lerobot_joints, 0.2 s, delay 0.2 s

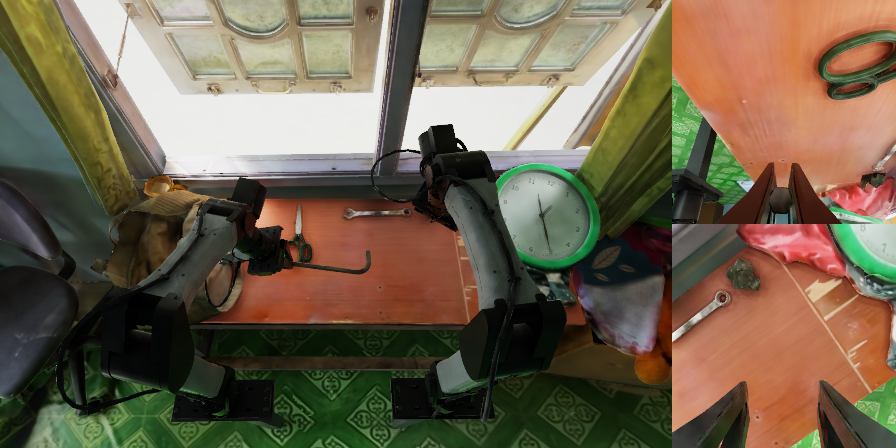R joints 7 89 89 -74 14 40, 328 -234 212, 29 -22 -93, -58 -81 1, 44. L joints -13 88 64 -58 24 -98, 265 98 109, 3 -43 -90, 99 -10 8, 11. Camera -96 -20 894, 51 1 -86, -1 -100 -2
{"right_j1.pos": 6.8, "right_j2.pos": 89.0, "right_j3.pos": 89.0, "right_j4.pos": -74.1, "right_j5.pos": 14.4, "right_j6.pos": 40.0, "right_grip.pos": 44, "left_j1.pos": -13.0, "left_j2.pos": 87.6, "left_j3.pos": 63.6, "left_j4.pos": -58.2, "left_j5.pos": 24.4, "left_j6.pos": -97.8, "left_grip.pos": 11}

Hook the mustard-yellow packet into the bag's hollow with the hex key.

{"right_j1.pos": 6.8, "right_j2.pos": 89.0, "right_j3.pos": 89.0, "right_j4.pos": -74.1, "right_j5.pos": 14.4, "right_j6.pos": 40.0, "right_grip.pos": 45, "left_j1.pos": -19.4, "left_j2.pos": 97.3, "left_j3.pos": 60.4, "left_j4.pos": -46.9, "left_j5.pos": 29.3, "left_j6.pos": -102.9, "left_grip.pos": 0}
